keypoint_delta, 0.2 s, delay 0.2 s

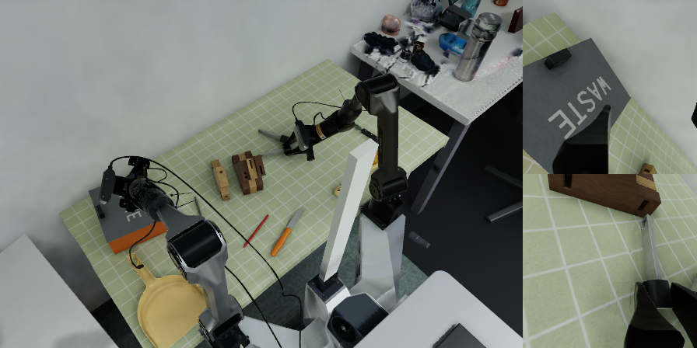R 92 1123 969, -76 65 2, -27 -34 90, 28. L -362 953 710, -45 59 67, 24 -64 73, 86. Camera 1147, 0 79 61, 100 0 0

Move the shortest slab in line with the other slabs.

R500500500497496510503504490 L524512520528512506551527501
